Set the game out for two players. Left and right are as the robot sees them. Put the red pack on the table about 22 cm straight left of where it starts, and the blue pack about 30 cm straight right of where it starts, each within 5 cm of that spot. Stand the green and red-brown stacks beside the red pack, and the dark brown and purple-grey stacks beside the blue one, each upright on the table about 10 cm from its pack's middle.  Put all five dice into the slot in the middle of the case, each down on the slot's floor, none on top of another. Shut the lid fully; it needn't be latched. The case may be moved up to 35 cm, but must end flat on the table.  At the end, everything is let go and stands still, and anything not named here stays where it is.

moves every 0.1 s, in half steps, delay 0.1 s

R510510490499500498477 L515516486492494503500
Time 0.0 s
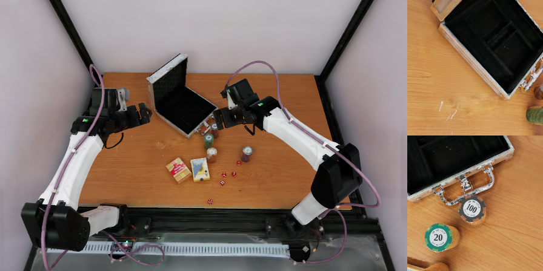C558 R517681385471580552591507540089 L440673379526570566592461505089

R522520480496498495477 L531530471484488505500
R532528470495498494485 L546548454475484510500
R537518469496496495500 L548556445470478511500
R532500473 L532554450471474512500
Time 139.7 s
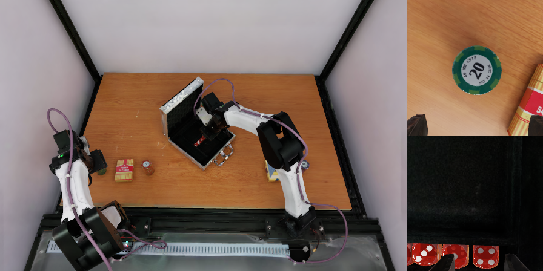C558 R500723390474594520566503575027 L395704346481591537588499547059

R523378490509500505500
R506410501512498509500
R490456510509496508500
R482482516508496507500
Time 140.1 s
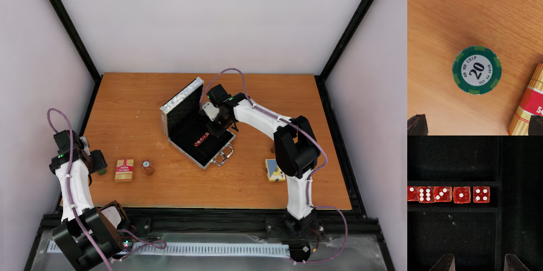C558 R506709386475595520566502575027 L395704346481591537588499547059

R479484522509498508500
R477482526510498510500
R477482526510498510500
R478482524510498510500
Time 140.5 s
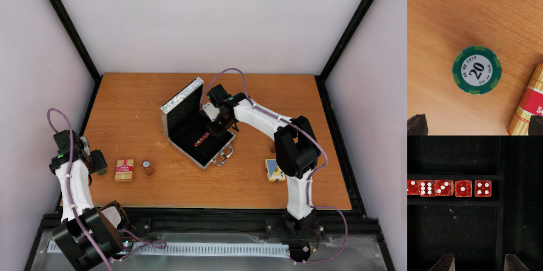C558 R505709386474594521566502575027 L395704346481591537588499547059

R482490519509498508500
R489498511505500504500
R494502505
R497504500
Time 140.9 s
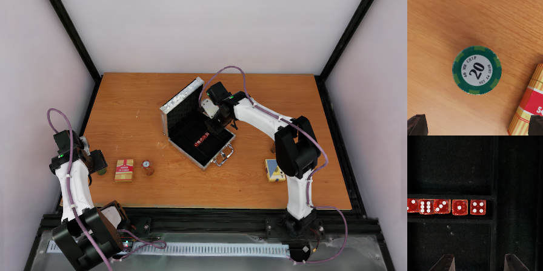C558 R504707389471593525566500575027 L395704346481591537588499547059

R499504498
R500504497
hold
hold
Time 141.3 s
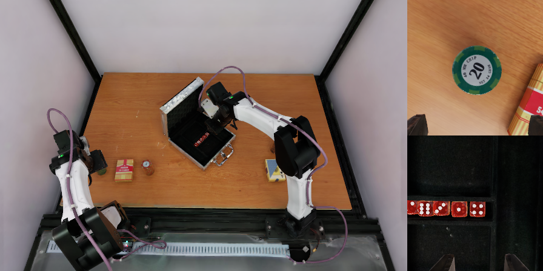C558 R503707389472593525566500575027 L395704346481591537588499547059

hold
R500486500495514509540
R497472502489526519540
R495458504485538527526
R492444503483546534500
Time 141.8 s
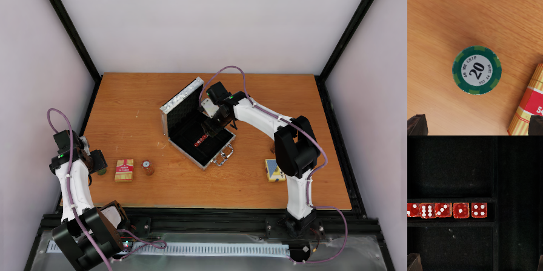C558 R503706390469592524571505571066 L395704346481591537588499547059

R494438502481550535500
R492430499481550538500
R492418499484550541500
R492410499485550539500
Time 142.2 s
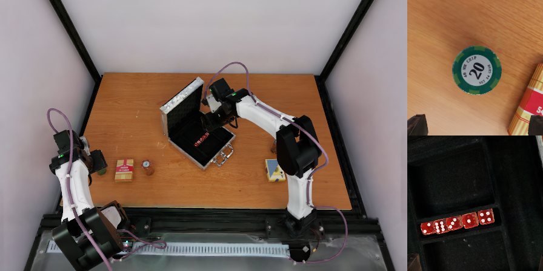C558 R502703391463590523583521552067 L395704346481591537588499547059

R490408500486552541500
R487410503486552541500
R485414504486552541500
R488416507486552541500
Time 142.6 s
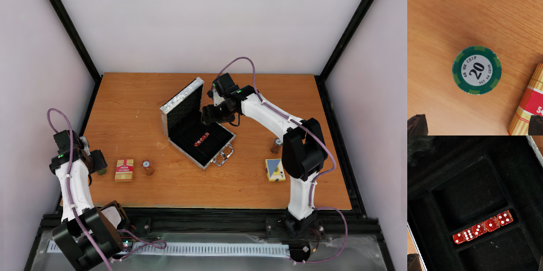C558 R501695391456586526588537529067 L395704346481591537588499547059

R487414510486552541500
R487412513488552543500
R485410514488552543500
R484410515488552543500
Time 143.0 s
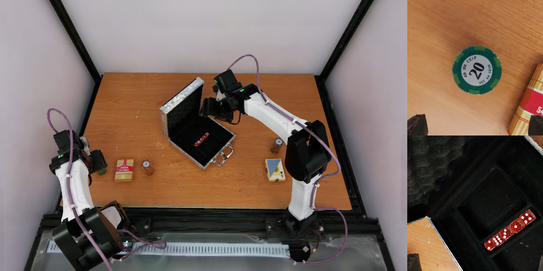C558 R499688393451581531586551504067 L395704346481591537588499547059

R482410516489552541500
R478412517489552541500
R476414518489552541500
R478414520489552541500
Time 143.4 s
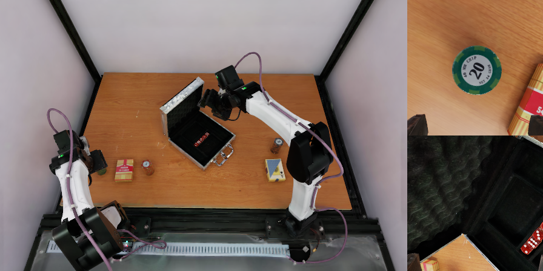C558 R497683395447577536577561482067 L395704346481591537588499547059

R472422522491552540500
R468428525491552540500
R457442536495542532500
R448456548497532525500
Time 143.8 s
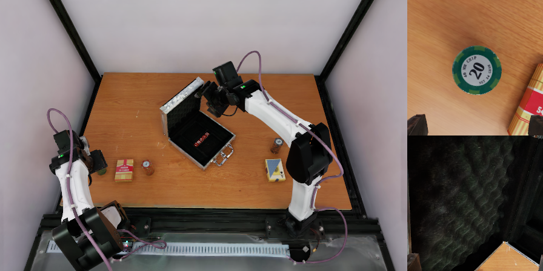C558 R493674399444570544558571460067 L395704346481591537588499547059

R440474559499520516500
R435496560499512508500
R444512551497508502500
R449516539497506500500
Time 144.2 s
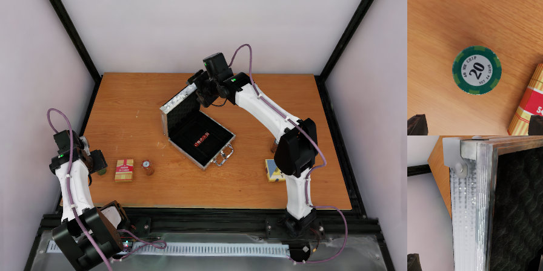C558 R482671410442565549549576457067 L395704346481591537588499547059

R468530520496504498500
R482544509498504497500
R496558498496504495500
R501566494
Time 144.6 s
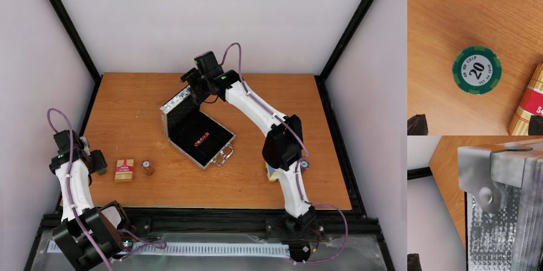C558 R478676413443566549549575456067 L395704346481591537588499547059

R512560486
R522538476
R535510463503502500500
R548496450498502497500
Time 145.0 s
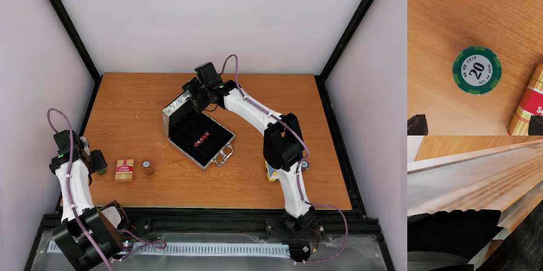C558 R481686411445567549550574455067 L395704346481591537588499547059

R555500444494502495500
R561502442494502495500
R570502433495500494500
R576500431495500494500
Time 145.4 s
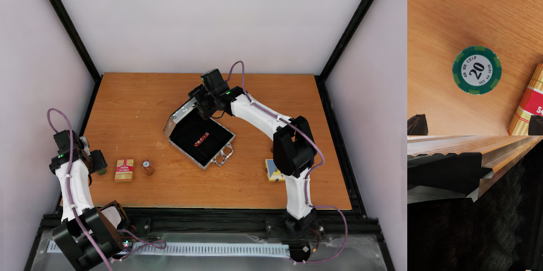C558 R488689403448572546553569451067 L395704346481591537588499547059

R559490449
R554496455507498502500
R553512454512498509500
R547522453512496509500
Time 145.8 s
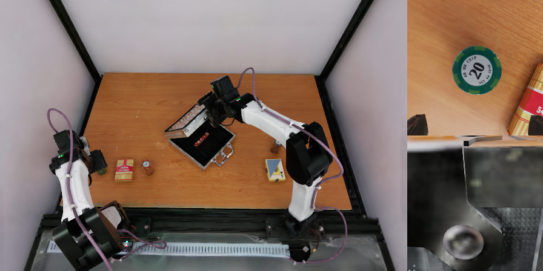C558 R497692395449574544553567449067 L395704346481591537588499547059

R542526462515496513500
R528518478525496519500
R521510484526496520500
R521518484526496520500
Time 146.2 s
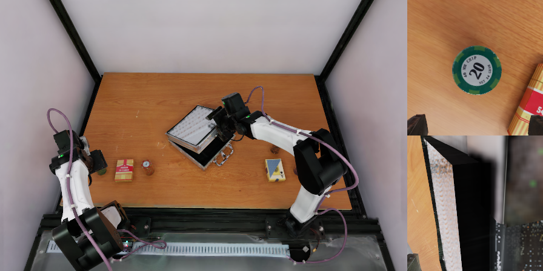C558 R505704387448573545552568449067 L395704346481591537588499547059

R515518491528496524500
R511504494529496521500
R508504497529496521500
R502498503530496522500
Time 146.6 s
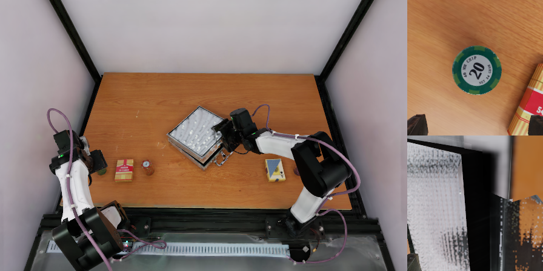C558 R509712383445569547549572451067 L395704346481591537588499547059

R504500502529496521500
R507504499525498519500
R514496492520498512500
R521488484516498511500
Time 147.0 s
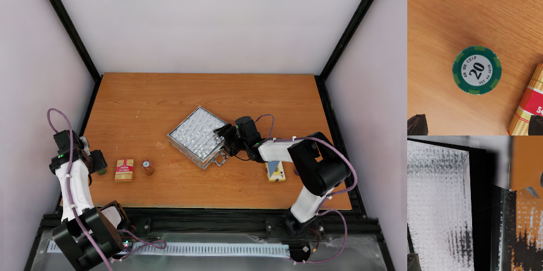C558 R511716382440561552543579457067 L395704346481591537588499547059

R530482477513498507500
R540482467508498504500
R543468461506498501500
R541456461
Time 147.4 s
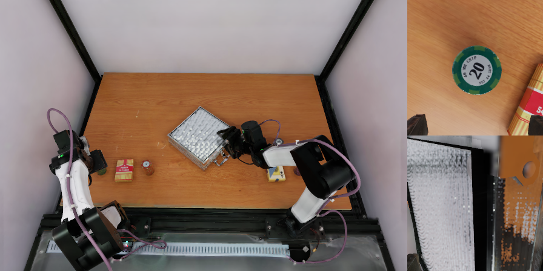C558 R515715379439557555540582460067 L395704346481591537588499547059

R536422462506496501500
R535406457
R529442459498496497500
R518478468494496495500
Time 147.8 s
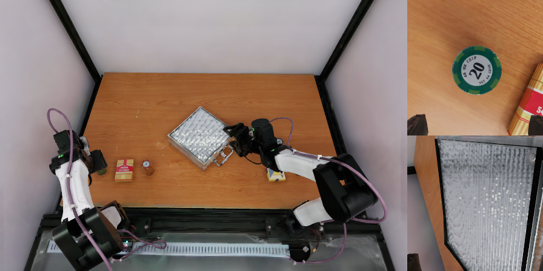C558 R520699376437551558537586465067 L395704346481591537588499547059

R508510481491496492500
R506520485492496493500
R504510492496496495500
R501504494
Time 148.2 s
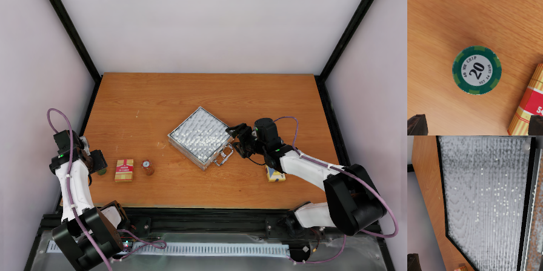C558 R521700374438555556540584462067 L395704346481591537588499547059

R502502496
hold
hold
hold
